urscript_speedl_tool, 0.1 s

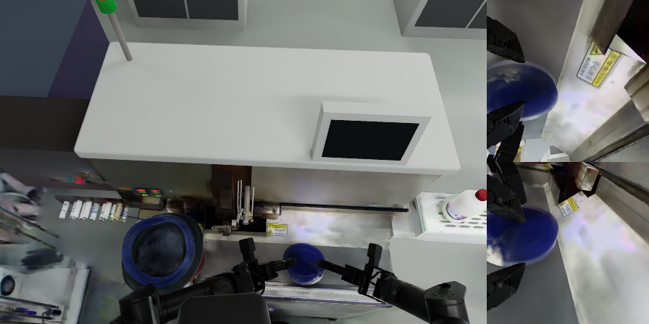R 285 1302 259, -65 63 44, 68 73 -5, 64. L 163 1305 266, 68 63 38, 68 -73 -1, 63. Camera 1342, 0 88 47, 100 1 0

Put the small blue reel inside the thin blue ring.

speedl(in_tool([0.003, -0.069, -0.028, 0.03, -0.04, 0.03]), a=5) # right
rq_move(93) # right
speedl(in_tool([0.021, 0.027, -0.064, -0.03, -0.04, -0.05]), a=5) # left
rq_move(92) # left
